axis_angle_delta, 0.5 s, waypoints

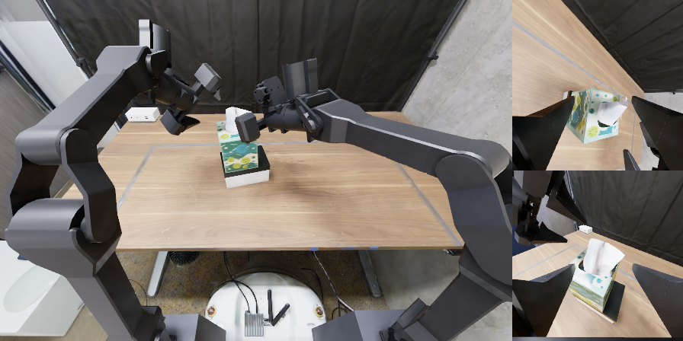R 469 46 267, 69 60 -39, 65 -76 -2, 86. L 506 176 273, 66 -34 -68, 29 -72 64, 86. Camera 5 41 545, 69 0 -73, -2 -100 -1

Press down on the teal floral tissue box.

right position: 0.0 0.4 0.1; rotation: 0.14 -0.43 0.89 0.7; gripper: 8.4
left position: 0.0 0.0 0.0; rotation: 0.80 -0.14 -0.58 0.1; gripper: 8.4
